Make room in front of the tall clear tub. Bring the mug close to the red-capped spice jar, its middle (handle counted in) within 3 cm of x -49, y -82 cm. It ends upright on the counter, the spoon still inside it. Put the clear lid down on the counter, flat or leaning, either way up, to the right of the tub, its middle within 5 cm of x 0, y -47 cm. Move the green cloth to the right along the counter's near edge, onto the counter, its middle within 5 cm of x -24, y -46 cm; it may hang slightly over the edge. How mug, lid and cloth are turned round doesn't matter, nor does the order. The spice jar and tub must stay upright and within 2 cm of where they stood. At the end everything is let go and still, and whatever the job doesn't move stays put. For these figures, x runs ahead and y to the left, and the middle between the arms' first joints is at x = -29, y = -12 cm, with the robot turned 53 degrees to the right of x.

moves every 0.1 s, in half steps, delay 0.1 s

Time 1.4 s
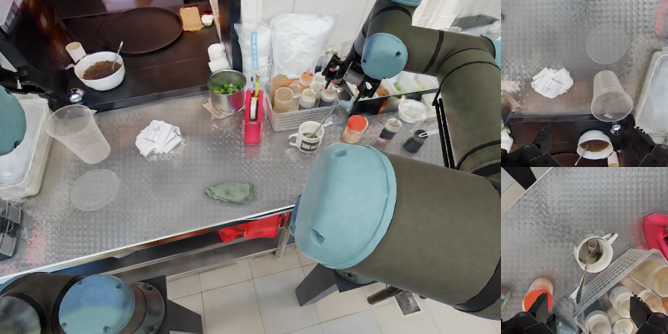C557 R565641401492598517415484550088 L388597354490587548402501479088

R480586488482542500500
R480580486484540499500
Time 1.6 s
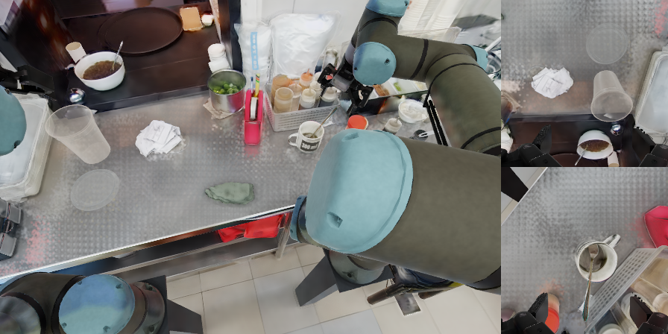C557 R563649400494599512423488562088 L388597354490587548402501479088

R483572484484536497500
R483562484487532495500
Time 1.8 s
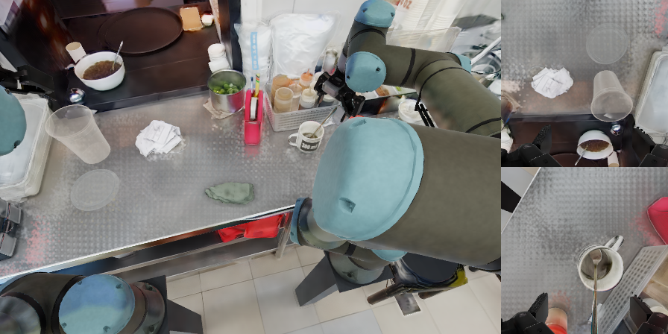C557 R562657399496600508431491572088 L388597354490587548402501479088

R487554485489528496500
R488544487491522496500
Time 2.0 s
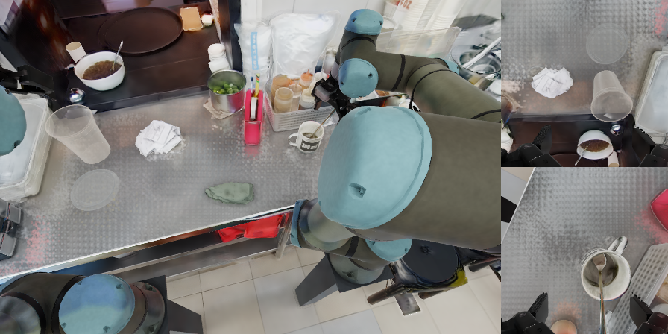C557 R560662398498600504439496579088 L388597354490587548402501479088

R492532490493516496500
R495520495496510497500
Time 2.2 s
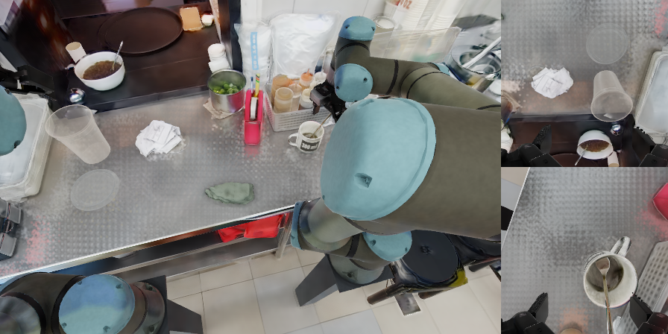C557 R559666396499600501444499583088 L388597354490587548402501479088

R496510497
R498504498
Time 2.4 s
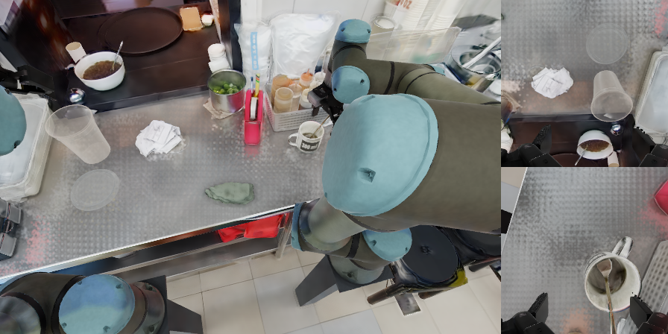C557 R559667396500600500447500585088 L388597354490587548402501479088

hold
hold
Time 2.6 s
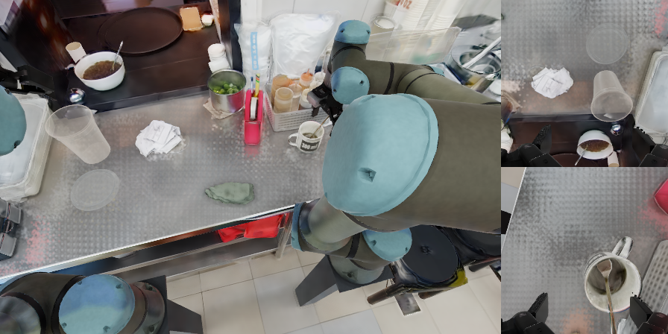C557 R559668396500600500447500585088 L388597354490587548402501479088

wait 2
R500512500500500500460
R500524500500498500460
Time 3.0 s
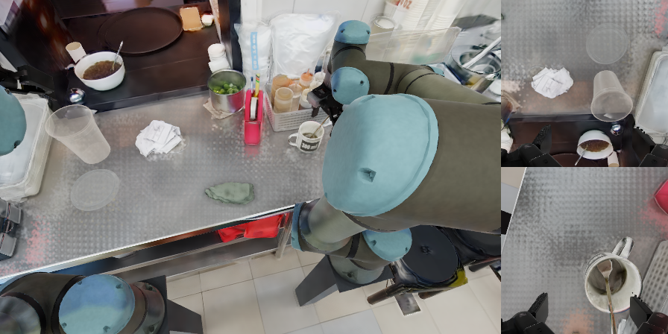C557 R559668396500600500447500585088 L388597354490587548402501479088

R502534500500498500460
R502534500500500500464
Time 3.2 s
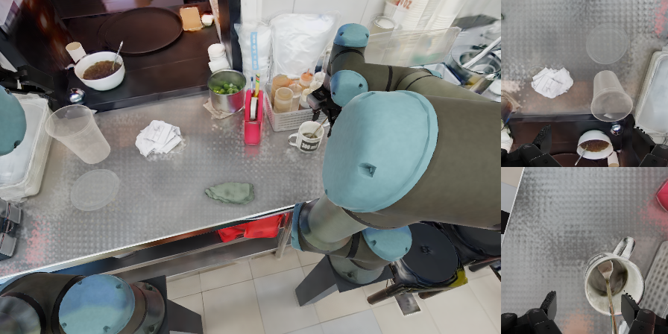C557 R559670396500600500447500585065 L388597354490587548402501479088

R502532500500500500478
R500532500498500500490
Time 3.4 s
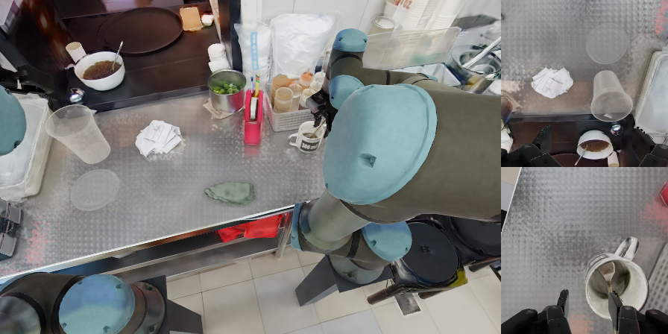C557 R559673396500600500447500585042 L388597354490587548402501479088

R500526500
R500526500
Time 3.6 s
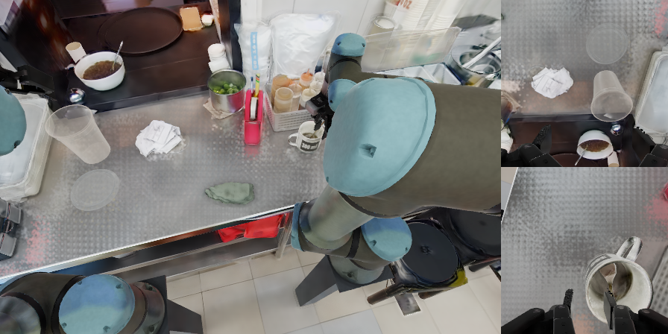C557 R559676396500600500446500584036 L388597354490587548402501479088

R500528500
R500534500
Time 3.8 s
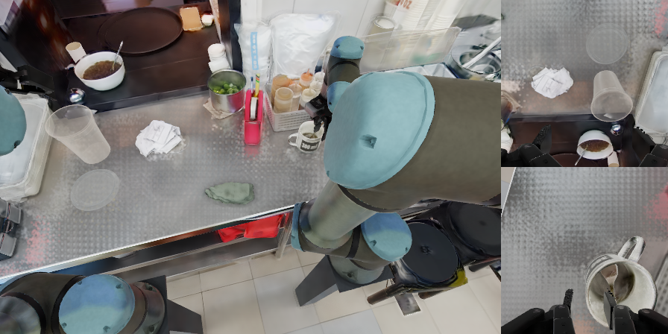C557 R559678396500600500446500584036 L388597354490587548402501479088

R500534500
R500524500
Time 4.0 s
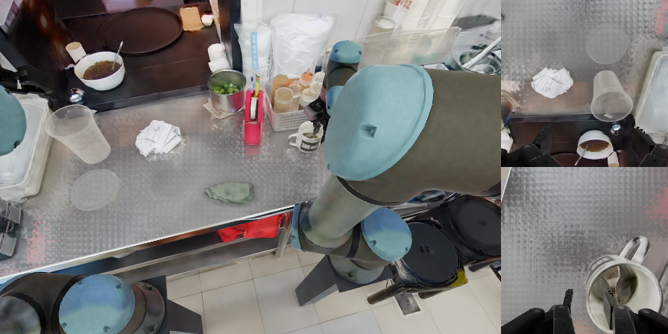C557 R559681396500600500446500584036 L388597354490587548402501479088

R500518500
R500514500
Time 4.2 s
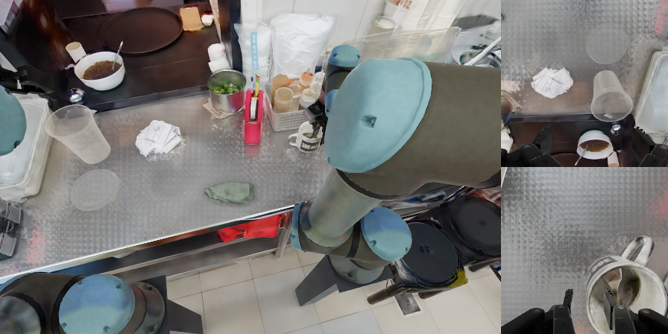C557 R559683396500600500447500584036 L388597354490587548402501479088

R500512500
R500508500
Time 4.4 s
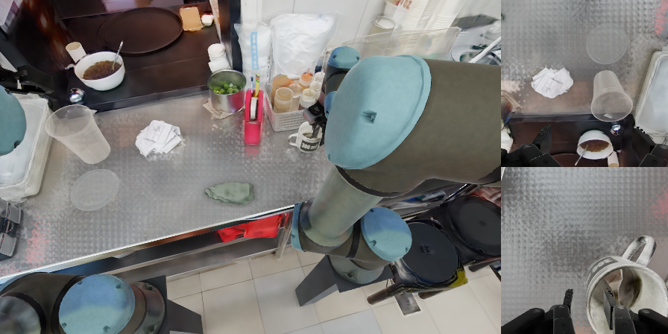C557 R559685396500600499447500584036 L388597354490587548402501479088

R500504500500500500464
R500502500500500500464
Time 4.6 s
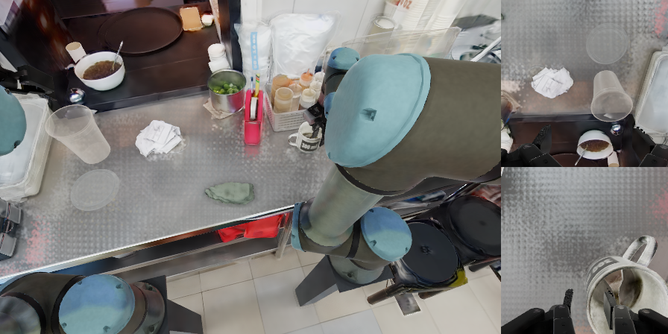C557 R559685396500600500447500584036 L388597354490587548402501479088

R500500500500500500464
R500500500500500500479
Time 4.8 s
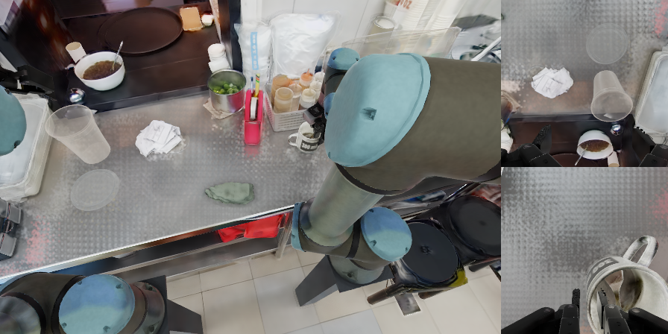C557 R559685396500600499447500584014 L388597354490587548402501479088

R500500500500500500494
R500500500500500500494
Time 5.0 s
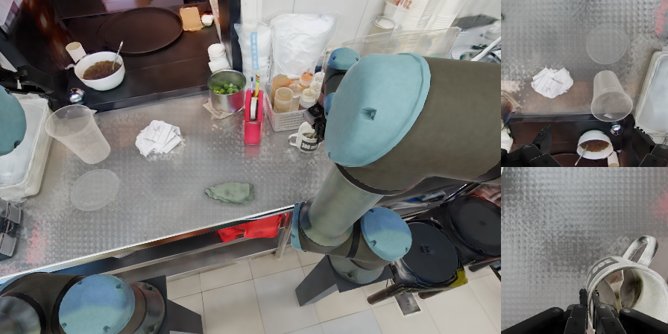C557 R559685396500600500447500584006 L388597354490587548402501479088

R500500500500500500494
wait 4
R509462504500496500494
R517424508500490500494
R539404518502478500494
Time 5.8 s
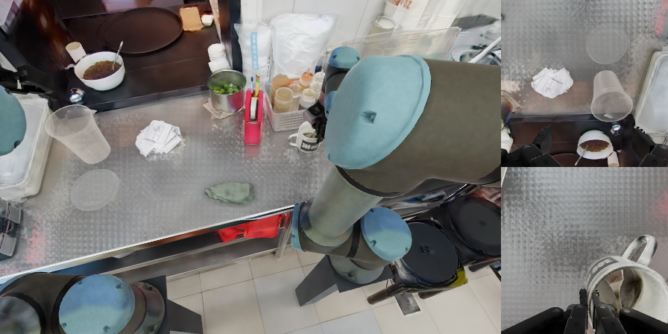C557 R559682396500600499445501584006 L388597354490587548402501479088

R554416523502468500494
R566424528502464500494
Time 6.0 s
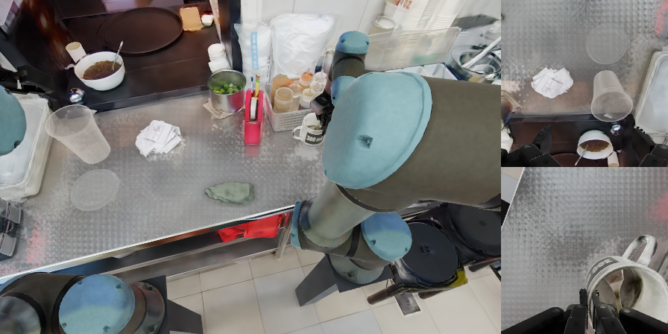C557 R563673397500600499439501579006 L388597354490587548402501479088

R564424527500464500494
R564426527500464500494
